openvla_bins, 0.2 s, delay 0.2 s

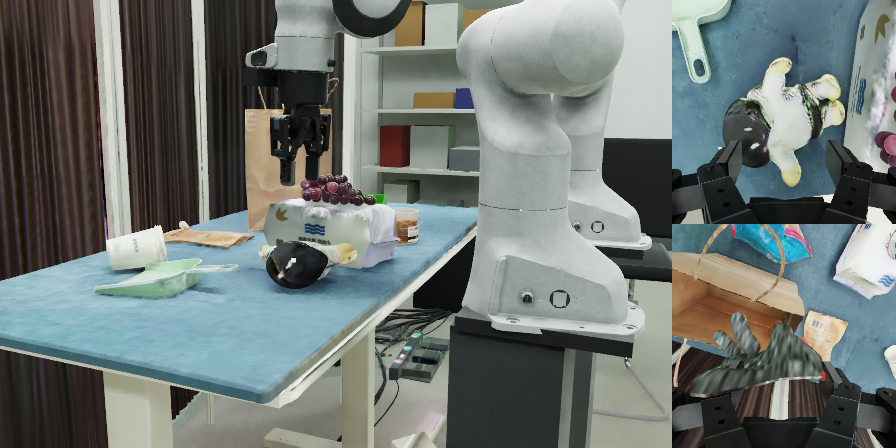R -107 -360 1303, -16 96 22, -10 21 -97, 56. L -55 -77 985, -4 97 22, 49 -17 86, 62. Camera 279, 0 -98 -19

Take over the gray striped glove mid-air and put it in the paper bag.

128 127 136 126 138 127 49 132 131 127 125 121 120 186
